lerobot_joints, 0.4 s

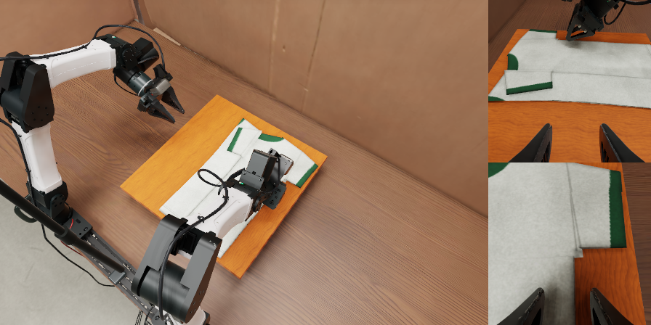R joints 12 95 54 -12 6 8, 414 -185 111, 65 2 -76, 3 -100 0, 36. L joints 4 110 90 -67 62 86, 382 128 213, 7 -88 -47, -100 -9 2, 35. Camera 21 -387 917, 42 33 -85, 61 -79 0
{"right_j1.pos": 12.1, "right_j2.pos": 95.0, "right_j3.pos": 54.1, "right_j4.pos": -12.4, "right_j5.pos": 6.1, "right_j6.pos": 8.4, "right_grip.pos": 37, "left_j1.pos": 4.3, "left_j2.pos": 110.4, "left_j3.pos": 90.0, "left_j4.pos": -67.1, "left_j5.pos": 62.0, "left_j6.pos": 86.3, "left_grip.pos": 36}

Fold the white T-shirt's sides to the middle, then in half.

{"right_j1.pos": 11.5, "right_j2.pos": 96.6, "right_j3.pos": 53.2, "right_j4.pos": -11.0, "right_j5.pos": 4.6, "right_j6.pos": 7.2, "right_grip.pos": 37, "left_j1.pos": 4.3, "left_j2.pos": 110.4, "left_j3.pos": 90.0, "left_j4.pos": -67.1, "left_j5.pos": 61.7, "left_j6.pos": 86.2, "left_grip.pos": 37}
